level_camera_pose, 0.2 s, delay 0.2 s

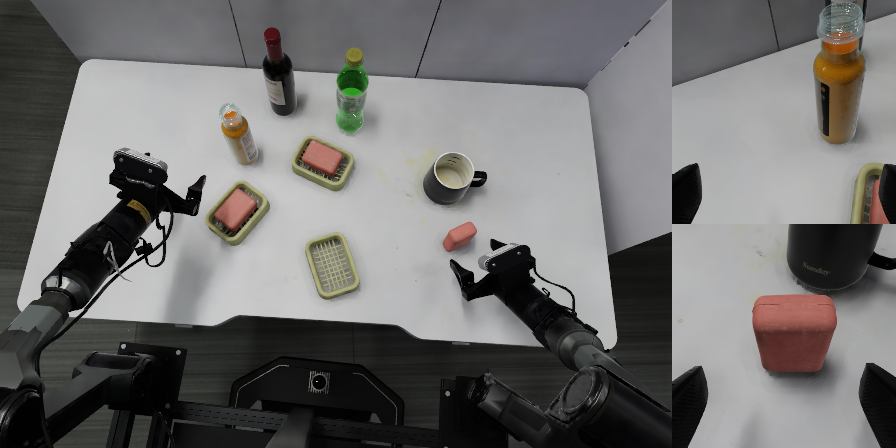R 279 841 198, -35 63 69, 90 1 44, 84. L -280 746 330, 19 57 80, 93 17 -33, 98. Camera 921, 1 95 30, 100 -1 0
R570710300465563569590501544084 L430686332519557580593517467098

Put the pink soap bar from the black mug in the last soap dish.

R568714306466564569590500545085 L430687332519557580593517466099
